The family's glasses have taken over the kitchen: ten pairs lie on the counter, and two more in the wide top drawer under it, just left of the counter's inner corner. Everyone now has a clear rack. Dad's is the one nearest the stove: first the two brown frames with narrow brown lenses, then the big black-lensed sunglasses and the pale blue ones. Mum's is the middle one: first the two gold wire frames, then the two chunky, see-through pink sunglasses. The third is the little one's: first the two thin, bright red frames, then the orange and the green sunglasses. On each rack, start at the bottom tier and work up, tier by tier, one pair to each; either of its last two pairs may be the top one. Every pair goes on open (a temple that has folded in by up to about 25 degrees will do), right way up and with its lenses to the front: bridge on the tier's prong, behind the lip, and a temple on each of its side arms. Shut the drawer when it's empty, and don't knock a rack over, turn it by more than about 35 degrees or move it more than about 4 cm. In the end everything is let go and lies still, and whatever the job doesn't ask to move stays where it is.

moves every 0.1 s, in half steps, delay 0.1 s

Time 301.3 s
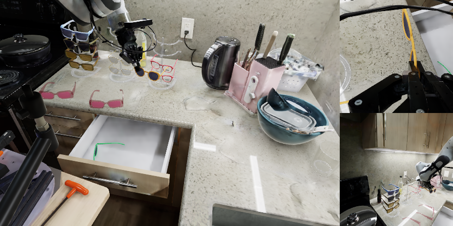C539 R470610459539585466450489414005e390495394

R533454587498492502496
R528476575496494502496
R524496570496496504496
R521508564496498504496
R519510560496500504496
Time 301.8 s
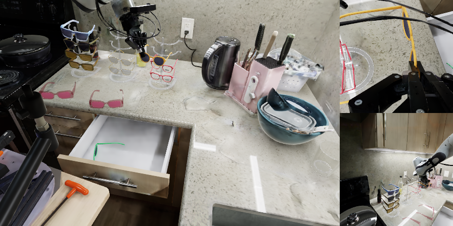C539 R474601471541586470454491412005e392498395

R518508554496500504496
R512506545496500504496
R511504541496498504496
R507502539496498506496
R507502537496498506496
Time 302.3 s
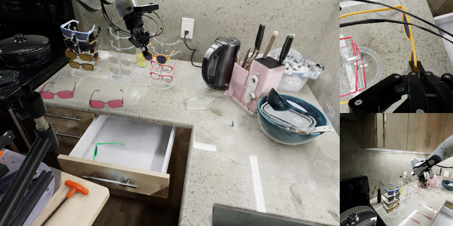C539 R477602478542585469454491412005e394505399

R505502537498500506496
R505504535
R504504528
R500504524496498504496
R498504520496498504496
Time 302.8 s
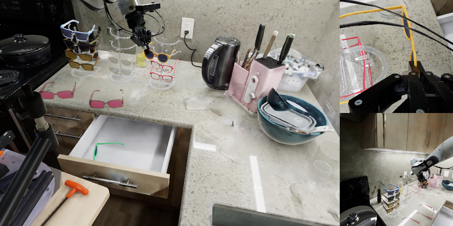C539 R478602481541586469453491412005e395509401

R497504518496498506496
R495504516496498506496
R495502514498498506496
R499500516
R503494516
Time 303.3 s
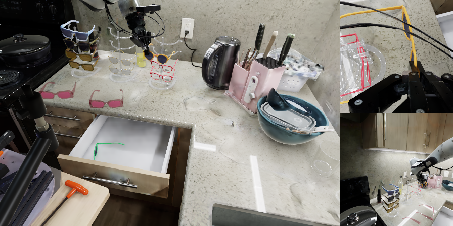C539 R477604481539586467454487412005e395511402

R505488514
R505486508
R504488504
R502494500
hold
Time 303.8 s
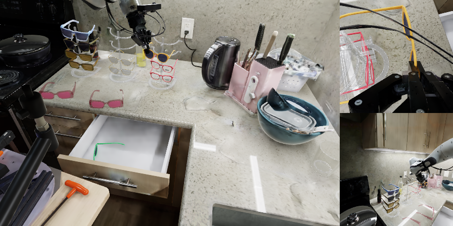C539 R478602483539586468454488412005e396513403

hold
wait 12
R505498508500494500496
R509498517500490500496
R514498529500484498496
R521498540502478498496
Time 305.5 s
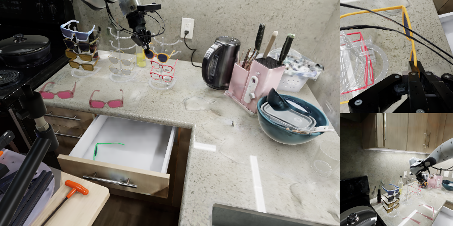C539 R478603483540586468456487411005e396513403

R524500550506476496496
R528504556508476495496
R528508554513480493496
R528510552515482491496
R526510546517486491496
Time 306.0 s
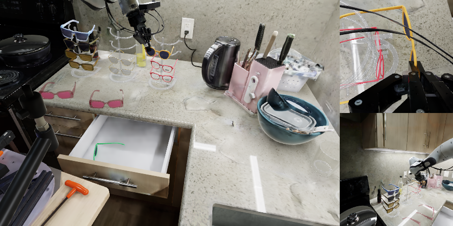C539 R479602490543587476465492407005e396513403

R525512538519490491496
R522512530521494492496
R520512524523498492496
R517510517523500492496
R511506513523500492496
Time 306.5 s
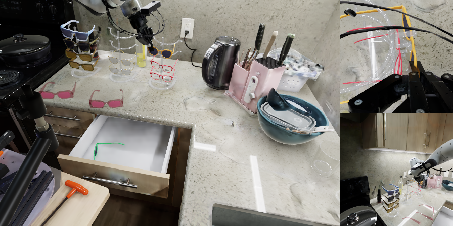C539 R482605496546588489468505405005e396513403

R507502509521500492496
R505500506519500493496
R502498502512500495496
R502494500508498497496
R500492498504498496496
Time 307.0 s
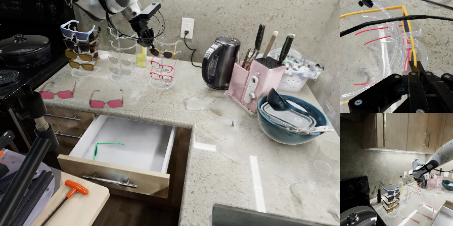C539 R483607498548587498467516407005e396511401

R502492500
R502500500511498493496
R502506502519498491496
R500514498523500492496
R499512492521500494496
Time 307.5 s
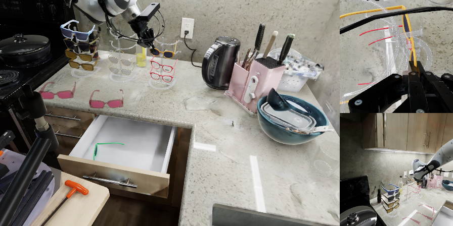C539 R483607499550586503468522408005e396509401

R497512492519500493496
R495510494519500493496
R492506495517500493496
R492502495510500495496
R492498497504500496496
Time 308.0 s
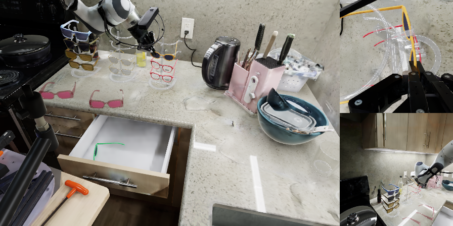C539 R484610499553584513468534412005e395507400

R492498497
R494498500
R496498500
hold
hold
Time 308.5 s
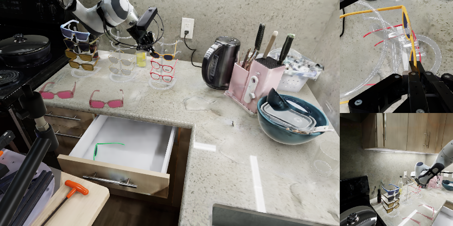C539 R483610498554583514468535412005e394506400

hold
hold
hold
R502500502502500500514
R502500500502500500513
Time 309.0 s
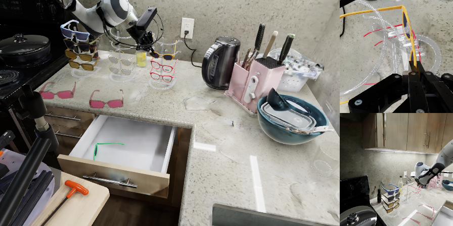C539 R483610498554583514468536412005e394506400

R502500500500500500512
hold
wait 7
R494490500
R486478499
R475464488
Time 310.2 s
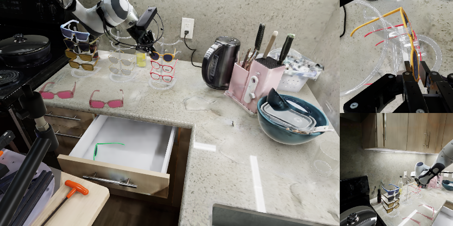C539 R483610498555583514469536412018e394505399

R462454475
R452456446500502504513
R446460423500506504512
R454472426502506504509
R452492420505510510500
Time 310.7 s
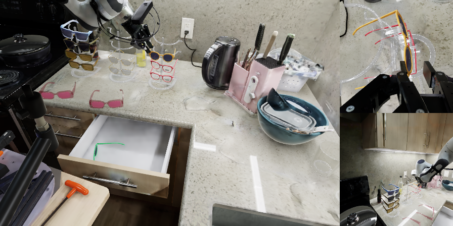C539 R478603494555583514468536412030e391497395

R449510416507514515500
R453518418509516515500
R451528418511520517500
R450532420512522519500
R448538420512526521500
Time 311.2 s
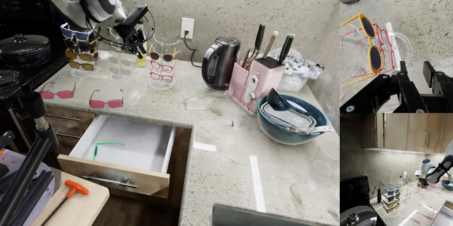C539 R471605480549586512458535417030e388488389

R461526443511520517500
R463528443511522517500
R463530441512524519500
R457538432514528523500
R468528447512522519500
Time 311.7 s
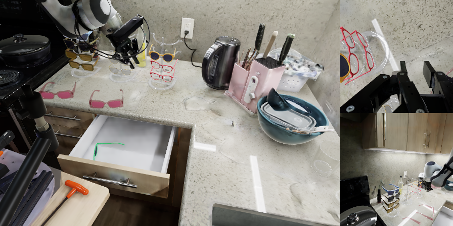C539 R464613467542590509444534425030e387484385

R466528445511522519500
R462530445511524519500
R455536436512528521500
R466526453511522517500
R466528449511524517500
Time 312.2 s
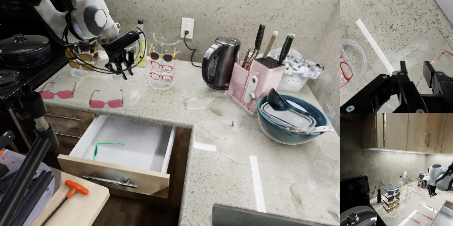C539 R457620455534594507431530434030e388482382

R464528447511526519500
R459534438510530521500
R470524453509524517500
R470526449509526517500
R468528447509528517500
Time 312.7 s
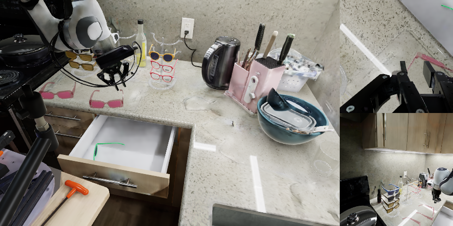C539 R451627444525597505420524446030e390481379

R461534439509532519500
R472524454507524515500
R472526452505526514500
R470528449505528516500
R465534441507532519500
